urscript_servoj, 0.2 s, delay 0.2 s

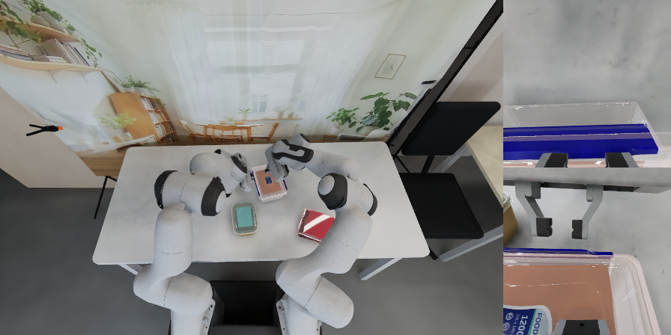R joints -35 54 44 -99 4 130 -65, 629 -99 88, -17 62 -77, 96 27 1, 0. L joints -14 33 -6 -114 -64 150 -19, 584 -16 93, 11 -56 -82, 98 20 -1, 23. Camera -148 -40 1255, 57 2 -82, 2 -100 -1
servoj([-0.6186, 0.9429, 0.7751, -1.7255, 0.0723, 2.2762, -1.1367]) # right
rq_move(255) # right
servoj([-0.2483, 0.5756, -0.0970, -1.9941, -1.1177, 2.6151, -0.3332]) # left
rq_move(180) # left

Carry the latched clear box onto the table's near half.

servoj([-0.6392, 0.7917, 0.7163, -1.7936, 0.0029, 2.2830, -1.0846]) # right
rq_move(186) # right
servoj([-0.4239, 0.5017, 0.0664, -2.0765, -0.8345, 2.6704, -0.6722]) # left
rq_move(121) # left
